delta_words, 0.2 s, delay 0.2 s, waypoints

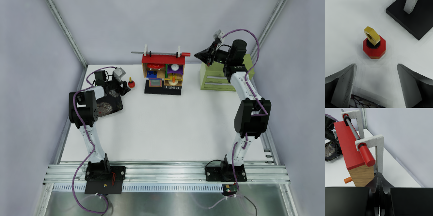R 167 623 685, -87 1 48, 48 1 87, 0. L -245 892 704, 66 44 61, 67 2 -74, 72. Camera 951, -1 86 51, 100 1 0

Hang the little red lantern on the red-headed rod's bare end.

R up 3 tipaway 0 L left 7 down 3 away 4 tipright 1 open 1
